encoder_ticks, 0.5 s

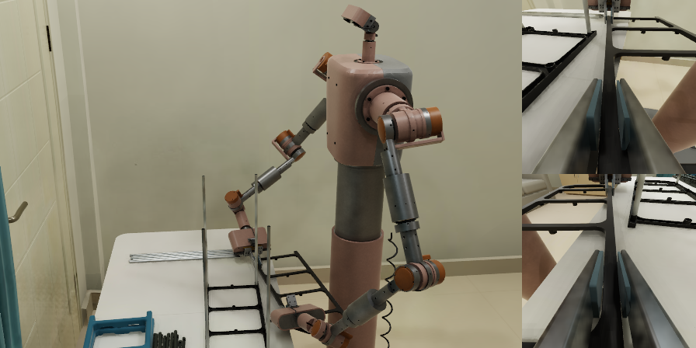R joints 125 -74 -144 -41 -62 -72 64, 332 -113 19, -17 91 -37, 98 19 1, 11. L joints -82 -59 144 -69 37 -39 -34, 275 184 17, 17 -92 -36, -98 -19 0, 11. Camera 523 1774 1061, -10 -93 -34, -99 11 0
3472,1203,408,1587,1346,1233,2771,11,1114,1380,3685,1268,2471,1599,1661,11

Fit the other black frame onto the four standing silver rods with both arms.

3456,1249,418,1465,1328,1257,2854,0,1126,1424,3689,1179,2486,1639,1618,0
